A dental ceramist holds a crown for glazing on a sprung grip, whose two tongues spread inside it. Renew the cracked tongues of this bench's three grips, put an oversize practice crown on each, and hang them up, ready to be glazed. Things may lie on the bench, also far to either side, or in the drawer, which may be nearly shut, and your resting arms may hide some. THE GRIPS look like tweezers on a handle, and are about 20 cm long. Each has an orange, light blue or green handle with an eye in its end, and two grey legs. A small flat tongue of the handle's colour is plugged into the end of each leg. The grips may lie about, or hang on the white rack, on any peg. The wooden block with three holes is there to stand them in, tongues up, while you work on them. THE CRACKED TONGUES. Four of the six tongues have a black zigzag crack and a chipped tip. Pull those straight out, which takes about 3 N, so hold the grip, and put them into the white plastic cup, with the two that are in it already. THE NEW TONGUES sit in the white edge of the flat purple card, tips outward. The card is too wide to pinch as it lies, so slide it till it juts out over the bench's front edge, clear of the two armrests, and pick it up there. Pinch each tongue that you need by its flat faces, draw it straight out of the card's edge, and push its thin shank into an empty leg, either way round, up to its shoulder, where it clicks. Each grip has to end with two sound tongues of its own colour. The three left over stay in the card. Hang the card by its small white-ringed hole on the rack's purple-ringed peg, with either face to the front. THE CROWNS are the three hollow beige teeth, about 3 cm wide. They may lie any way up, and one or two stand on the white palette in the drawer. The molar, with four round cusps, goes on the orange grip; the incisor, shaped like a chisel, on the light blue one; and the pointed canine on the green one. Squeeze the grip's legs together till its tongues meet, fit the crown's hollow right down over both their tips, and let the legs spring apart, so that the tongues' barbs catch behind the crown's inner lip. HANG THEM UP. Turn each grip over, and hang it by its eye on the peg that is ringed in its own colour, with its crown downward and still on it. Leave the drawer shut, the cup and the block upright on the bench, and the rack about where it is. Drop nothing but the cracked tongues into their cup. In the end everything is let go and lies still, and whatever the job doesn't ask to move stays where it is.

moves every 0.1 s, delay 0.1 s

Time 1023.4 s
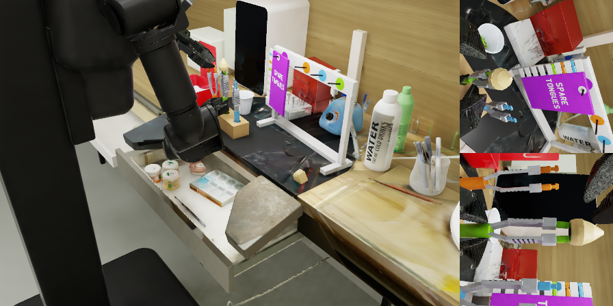C531 R497653604561494579579498439019e476622480 L487627603578563503500505400048e365569640

R499483497500499499490 L489517498500495500500
R498488495498499498490 L487521502501491499500
R494490489494495495490 L480530499500490500500
R489493484490491492490 L480530499500490499500
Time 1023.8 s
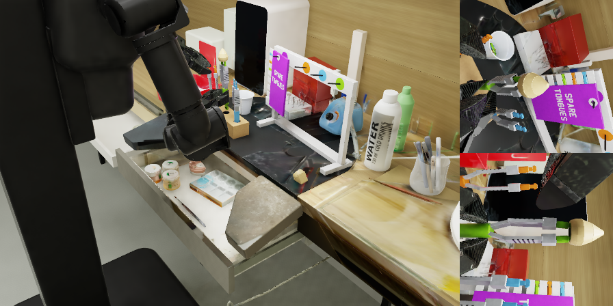C531 R495648602557496582582491443019e483619472 L483634605579560515514507401048e362572638

R489497480488489490490 L479533499500491499500
R489498479488489489490 L479534500500491498500
R490498479489489489490 L479534502500490498500
R491497479489489488490 L479534501500491498500
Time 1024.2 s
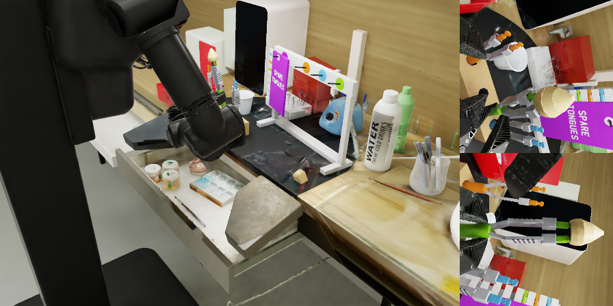C531 R492647595545502589586472457019e491613462 L477643606579555526526508404048e359577635

R493497479489490487490 L482530501501491498500
R494496479490490487490 L483528501501490498500
R495496479490490487490 L486524500500491497500
R496496479490490486490 L486523500501491497500
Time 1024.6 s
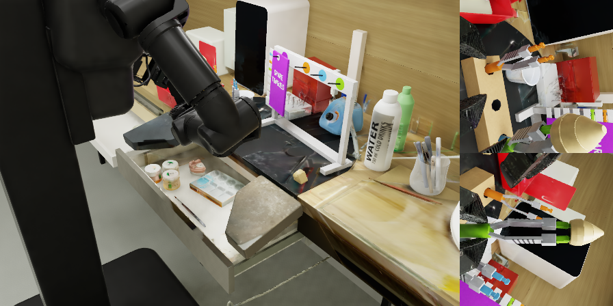C531 R489647587533509594584451476019e499605453 L472652608578550538539508408048e358585630

R498495480491491485490 L488521500501490498500e496525482
R500494480491492485490e509479480 L489520498500490498500e497525481
R502494481491492485490 L490516500501490497500
R503493481492493485490 L490515500502490497500
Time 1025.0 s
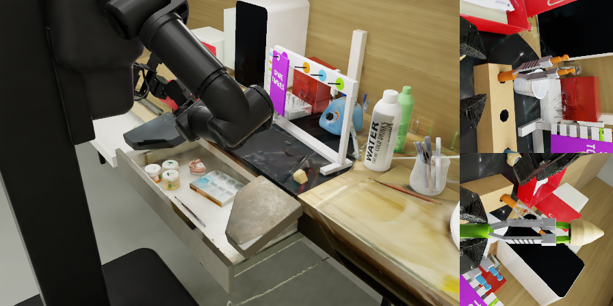C531 R489644578522516596571429496019e505595445 L468658610573544552554508416048e358595623

R506492481492494483490 L491515498501490498500
R507491482493494483490 L491514498501490498500
R509491483493495483490 L492512498501491497500
R511491482492497483490 L492513498501491497500
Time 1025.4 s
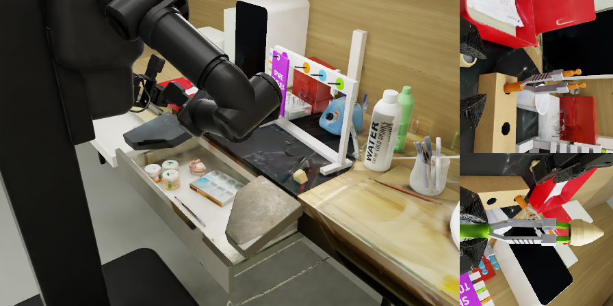C531 R492642572520521596553416507019e507588440 L466661610568540562565507424048e358602616

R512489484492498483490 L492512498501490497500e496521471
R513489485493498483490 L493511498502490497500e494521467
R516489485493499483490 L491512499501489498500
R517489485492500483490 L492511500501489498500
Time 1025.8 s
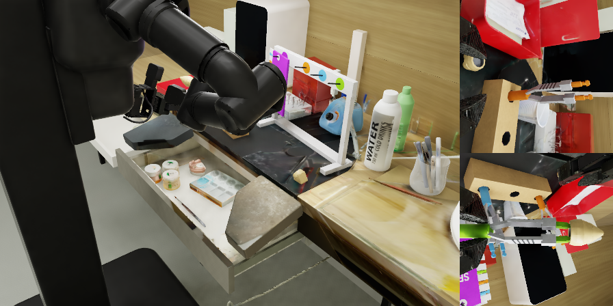C531 R498637566523526594530406518019e508581435 L463665610560535572575506434048e358610606

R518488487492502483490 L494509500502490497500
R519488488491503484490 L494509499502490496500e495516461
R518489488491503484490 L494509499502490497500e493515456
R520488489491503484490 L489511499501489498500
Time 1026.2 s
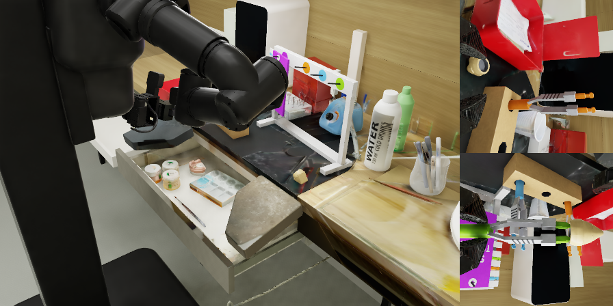C531 R508632560535531588504405532019e508578434 L461668610550529582585502447048e360616593

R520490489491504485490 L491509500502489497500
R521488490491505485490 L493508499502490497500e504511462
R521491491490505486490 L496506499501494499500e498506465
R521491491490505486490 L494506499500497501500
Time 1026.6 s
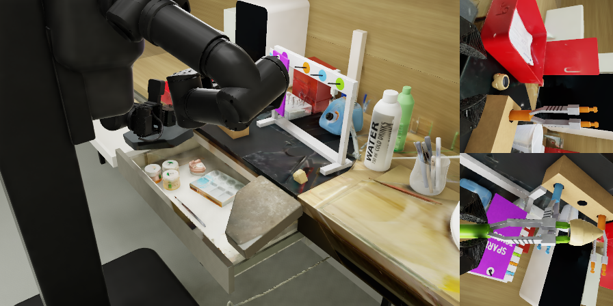C531 R516628556547534582488411544019e509578435 L460670610542525587590500456048e360620582

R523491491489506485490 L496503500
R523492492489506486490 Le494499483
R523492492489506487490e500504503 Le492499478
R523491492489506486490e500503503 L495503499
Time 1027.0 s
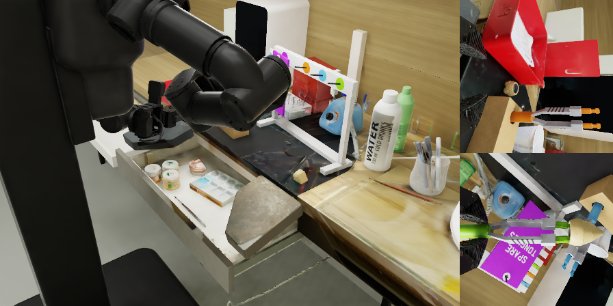C531 R526624552561535571475423559019e510579437 L459670610542525587590501457048e359620577

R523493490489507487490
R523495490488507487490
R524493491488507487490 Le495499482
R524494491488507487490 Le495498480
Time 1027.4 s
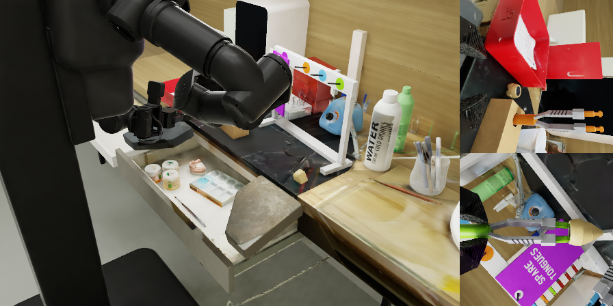C531 R536623547575534557470441575019e511579439 L460670610542525587590501456048e358620574

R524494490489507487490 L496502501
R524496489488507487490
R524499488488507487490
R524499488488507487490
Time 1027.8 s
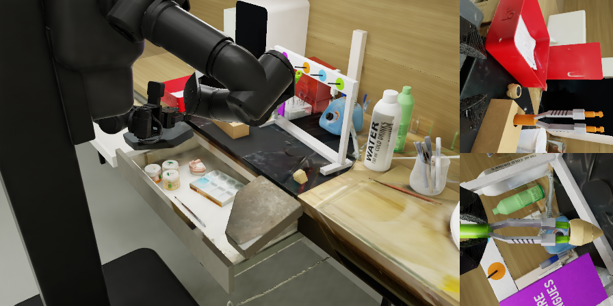C531 R546621542586528543469461587019e513580441 L459670610541525587590501457048e357619571

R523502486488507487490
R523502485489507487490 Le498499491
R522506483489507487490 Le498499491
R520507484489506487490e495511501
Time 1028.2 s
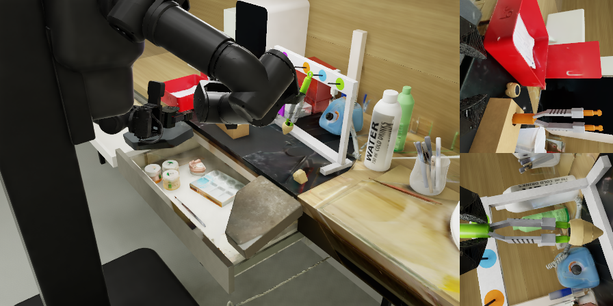C531 R556622535594517529474482595019e514581443 L459670610541525587590501457048e357619569

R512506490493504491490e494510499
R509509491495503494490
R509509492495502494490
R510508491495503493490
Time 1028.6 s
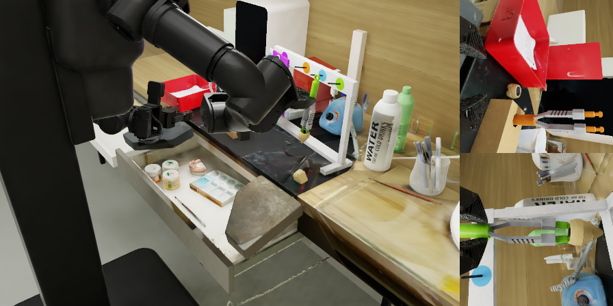C531 R562624531597507523477493597019e512584443 L459670610541525587590501457048e356619569

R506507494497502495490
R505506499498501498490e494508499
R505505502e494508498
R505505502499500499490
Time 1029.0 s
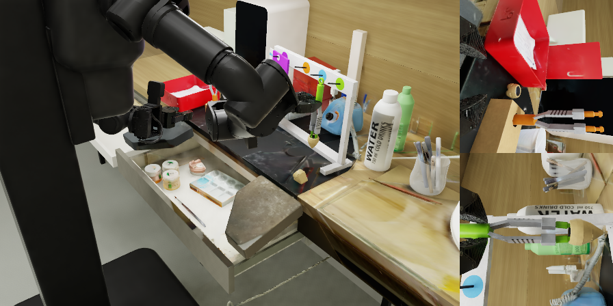C531 R565626530598503521479497598019e511586444 L459670610541525587590501457048e356619568

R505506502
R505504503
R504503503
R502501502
